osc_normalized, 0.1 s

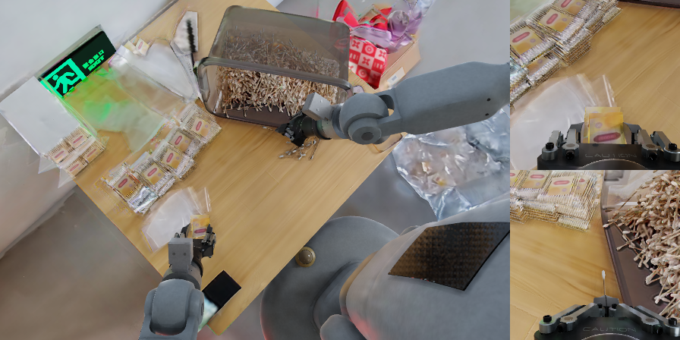R 427 -161 63, 54 20 -82, 37 -93 2, 1. L 394 154 54, 40 -42 -82, -72 -69 0, 48. Camera 220 135 994, 18 -19 -97, -71 -70 0

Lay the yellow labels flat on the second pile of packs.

[0.018, -0.032, 0.044, 0.006, -0.042, -0.110, 1.00, 0.063, -0.008, 0.031, -0.002, -0.001, 0.057, 0.29]
